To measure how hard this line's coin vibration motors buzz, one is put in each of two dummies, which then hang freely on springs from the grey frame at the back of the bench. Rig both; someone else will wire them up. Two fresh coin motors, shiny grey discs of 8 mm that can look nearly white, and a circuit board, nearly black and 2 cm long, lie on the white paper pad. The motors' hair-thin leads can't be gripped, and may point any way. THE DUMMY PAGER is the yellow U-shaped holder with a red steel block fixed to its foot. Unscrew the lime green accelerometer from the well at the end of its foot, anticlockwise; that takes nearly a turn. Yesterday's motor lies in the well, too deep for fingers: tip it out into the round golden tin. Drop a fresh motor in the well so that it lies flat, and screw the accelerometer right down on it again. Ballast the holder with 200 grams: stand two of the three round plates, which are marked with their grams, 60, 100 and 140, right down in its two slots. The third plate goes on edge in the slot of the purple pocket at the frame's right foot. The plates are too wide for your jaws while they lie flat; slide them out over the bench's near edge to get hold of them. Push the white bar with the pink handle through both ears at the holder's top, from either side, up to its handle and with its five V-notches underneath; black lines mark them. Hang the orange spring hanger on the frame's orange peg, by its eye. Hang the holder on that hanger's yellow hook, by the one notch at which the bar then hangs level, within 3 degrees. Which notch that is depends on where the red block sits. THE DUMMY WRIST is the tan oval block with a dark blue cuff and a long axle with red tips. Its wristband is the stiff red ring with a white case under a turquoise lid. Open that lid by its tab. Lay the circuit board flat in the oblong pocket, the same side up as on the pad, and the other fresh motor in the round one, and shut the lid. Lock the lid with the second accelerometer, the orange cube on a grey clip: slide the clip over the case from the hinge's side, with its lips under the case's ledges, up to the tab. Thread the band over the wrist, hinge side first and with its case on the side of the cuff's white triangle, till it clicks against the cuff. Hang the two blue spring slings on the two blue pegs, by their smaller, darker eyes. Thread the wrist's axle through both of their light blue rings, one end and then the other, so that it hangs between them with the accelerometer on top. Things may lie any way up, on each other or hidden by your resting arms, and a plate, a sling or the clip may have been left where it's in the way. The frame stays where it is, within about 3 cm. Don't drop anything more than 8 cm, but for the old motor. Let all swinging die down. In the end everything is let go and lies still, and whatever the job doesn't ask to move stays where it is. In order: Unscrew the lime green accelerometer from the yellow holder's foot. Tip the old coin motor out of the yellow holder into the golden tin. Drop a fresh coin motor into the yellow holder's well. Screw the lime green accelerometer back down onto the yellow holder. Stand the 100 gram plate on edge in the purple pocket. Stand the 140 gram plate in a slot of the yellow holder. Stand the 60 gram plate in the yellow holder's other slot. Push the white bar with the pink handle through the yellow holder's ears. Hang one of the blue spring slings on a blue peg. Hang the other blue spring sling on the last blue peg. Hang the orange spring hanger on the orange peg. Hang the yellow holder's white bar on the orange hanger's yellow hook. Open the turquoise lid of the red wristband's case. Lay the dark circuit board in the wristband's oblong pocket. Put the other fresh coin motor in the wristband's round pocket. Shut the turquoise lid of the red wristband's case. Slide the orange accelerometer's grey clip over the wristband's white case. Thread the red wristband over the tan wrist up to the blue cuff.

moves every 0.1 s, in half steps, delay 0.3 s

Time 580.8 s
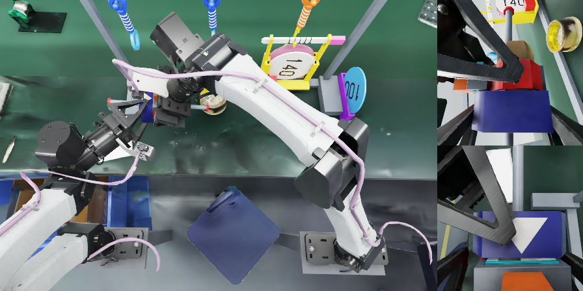C572 R462632314437577494494503600081 L459630313567514573482598498060

R510502501 L494498503
R524510503495504490500 L479500516501486501490
R527512503494504489500 L477500519501482501490
R527512503495504490500 L477500519501482501490
R530504503495504490500 L478500518501484501490
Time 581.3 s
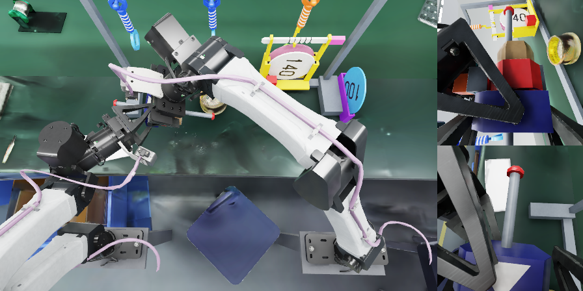C572 R459630314433574496492499600081 L462629310573513567484599499060

R528494502497504492500 L479500516501484501490
R528480499498502496500 L485500513501488501490
R524466495 L488500510501490501490
R521454492503500503500 L492500506500494500490
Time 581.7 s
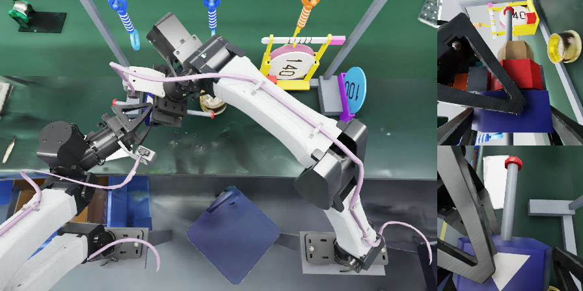C572 R460631315435576496494500600082 L462629311572513568483599499060

R521442489 L494500503
R523436486503498506500
R529438486
R532442486
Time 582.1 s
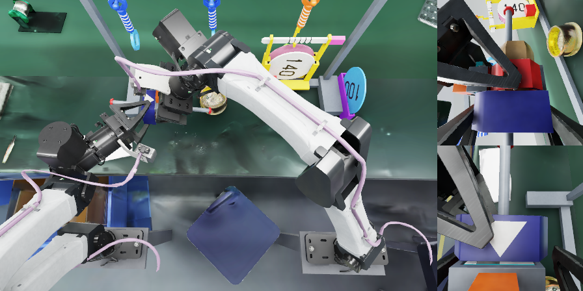C572 R464630316437577497496500600082 L460630312569513571483598499060

R532442483
R530446479499496504460
R527448479499496504460
R523456481500496506460 L492496488500498497490
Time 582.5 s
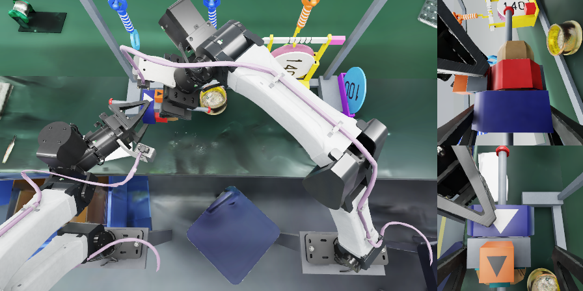C572 R467625318436577500497498600082 L460630313568513572482598499060

R527462492502500507470 L486500474498496496490
R528468496500502506470 L468496487498486490490
R533476503502506504470 L455494508496476483490
R542482514500508503490 L462492547496472483490
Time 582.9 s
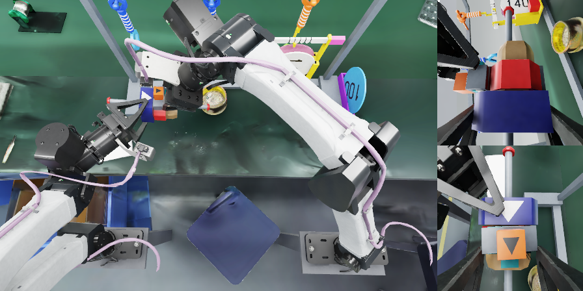C572 R469620315435576498495499600050 L459627312568510573484599501060

R547484516500512500490 L469486578499470483490
R549484518499512499490 L471482590499468486490
R546480509499512501490 L468474609501462484490
R539478495499508501490 L463468621502458486490
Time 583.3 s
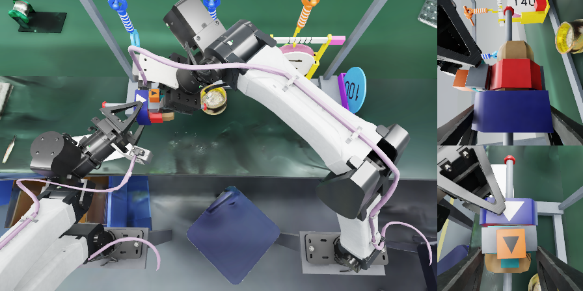C572 R468619314431572498493496600050 L458627311567507574489599501060

R530482484 L457472615499454483490
R523486472493500502490 L446472618496448483490
R520492461492496503490 L439476620493444480490
R519500452489496503490 L439480626491444481490
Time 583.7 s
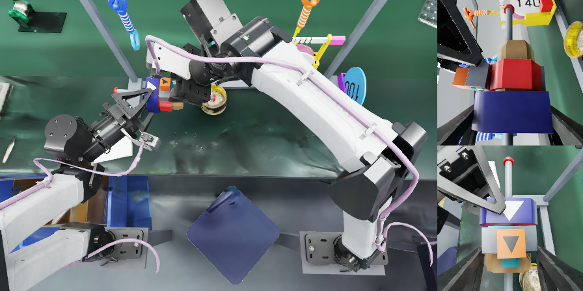C572 R473619322430571507502493600050 L463626320571504571491600503060

R516502447487494505490 L434480632489440479490
R513506439486490506490 L424482628488436478490
R511510432485488508490 L416484624486434477490
R514516426483488509490 L410488616483432477490
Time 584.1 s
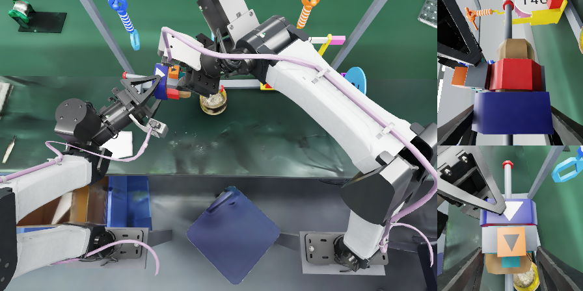C572 R478617327428568516511488599050 L468624327573501569491599508060

R518518424482488511490 L404490610482430475490
R511520420480484507490 L397490604479428475490
R502520421479480500490 L390492603479426475490
R498522422477478495490 L384494603479426475490
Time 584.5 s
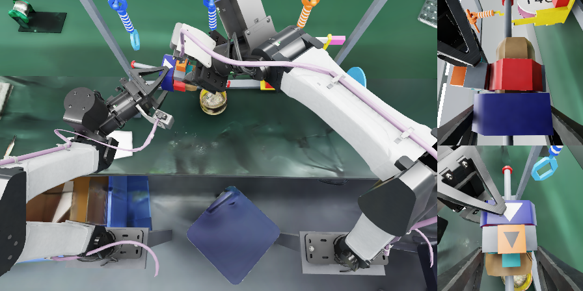C572 R482616331425561525519485597050 L472623331575499566491599511060

R498524419476476494490 L386496601478426477490
R498524419476476494490 L386496601478426477490
R498526419476476494490 L386496601478426477490
R498526419476476494490 L386496601478426477490
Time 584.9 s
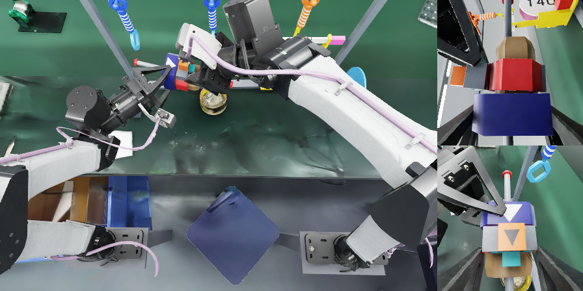C572 R483615331423558527522484596050 L473623331576499565492599511060

R498526419476476494490 L386496601478426477490
R498526419476476494490 L384496600479426478490
R498526419477478493490 L384498600479426478490
R498526419477478493490 L384498600479426478490
R498526419477478493490 L384498600479426478490
R498526419477478493490 L384498600479426478490
R500500500500500500490 L500500500500500500490
hold
R501502496 L496500504
R497502492 L495500506
R497502492499498499534 L495500506
R497502492499498499534 L495500506
R497502492499498499527 L495500506
R497502492 L495500506
R498502493 L496500504
R498500496 L497500503
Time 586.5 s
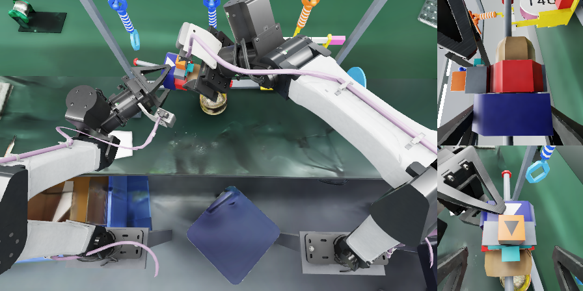C572 R483615331423558527522484596083 L473622332575499566492599511060

R498500496
R498500496
R497498497
R497498497
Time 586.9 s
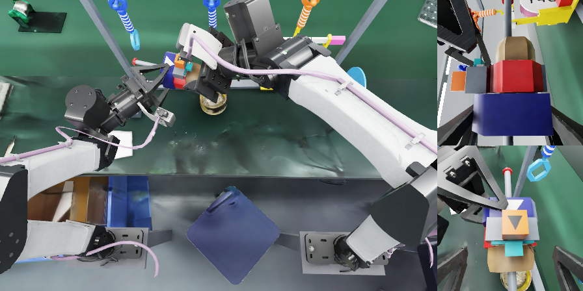C572 R483615331423558527522484596083 L472622332575499567493599510060

R497498497
R497498497
R497498497
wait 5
R506488497
R511480494503500503500
R521466489
R529450486506500505500
R544448481504500504500
R556454481
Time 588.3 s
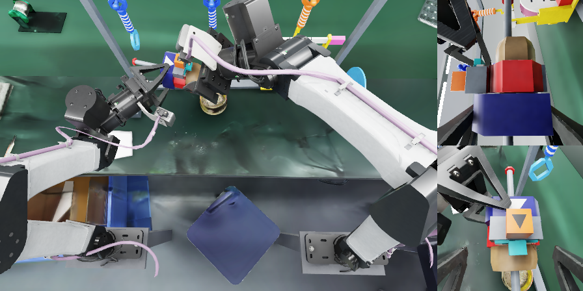C572 R483615330423559526521484597083 L472622332574499567493599510060

R572476490497510503500
R581494498495516506500
R592510509491528513500
R599508523488538522500
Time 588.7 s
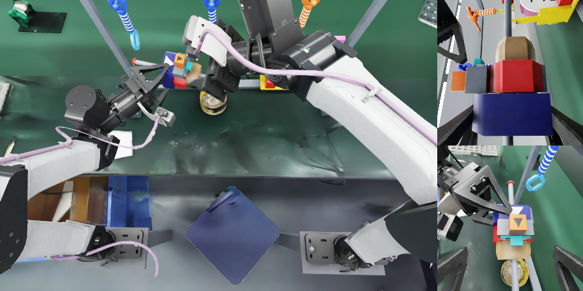C572 R488606327421555528521482596083 L472622332574499567493599510060

R596510531491544527500 L491500486499496499490
R587510536494544530500 L480500474499492499490
R565514533497536527500 L460502449496480496490
R550516532500530524500 L443496435495470493490
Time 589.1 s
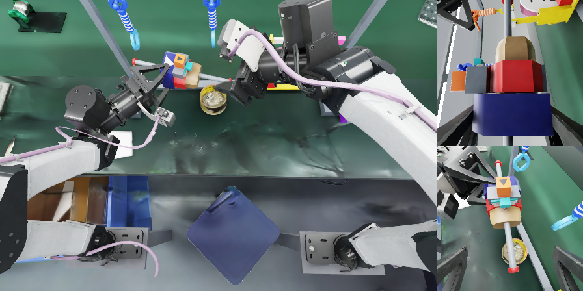C572 R504609327424554535534488593083 L472622332574499567493599510060

R534512528502522518500 L434494448495458490490
R525510523502518515500 L431494469494452489490
R518498519505514513500 L443502521490446488490
R516494515505510510500 L454508553485444486490
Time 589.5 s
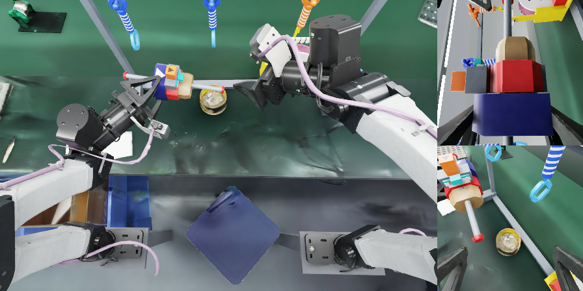C572 R514615329426549545551497586083 L467623323568499573493599508060

R515490514506508508500 L471512576485450489490
R513488512506508505500 L483504587490456491490
R510492509504506504500 L487488583497464492490
R510492507503506503500 L490480570501472493490
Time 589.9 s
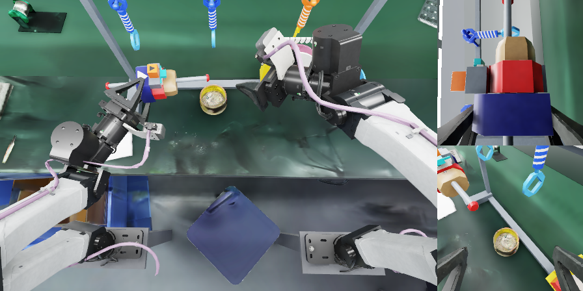C572 R516617331426546548554500584083 L459623324549499587496600503060

R510494507503506503500 L494478554504480493490
R510494507503506503500 L499480545504484496490
R510496507503506503500 L504484534504490496490
R507498507 L505484524506494497490
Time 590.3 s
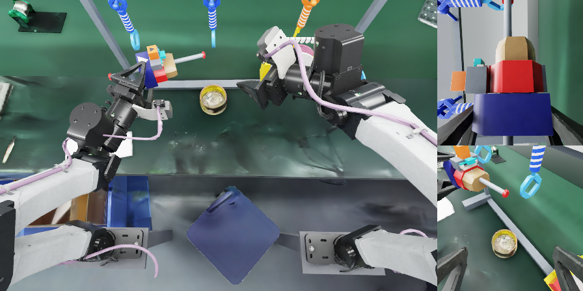C572 R516617331426545549555499584083 L458624336534504594498600497060

R504500504 L505484515506496497490
L506482511506498497490
L508480510507498495490
L509480508507500495490
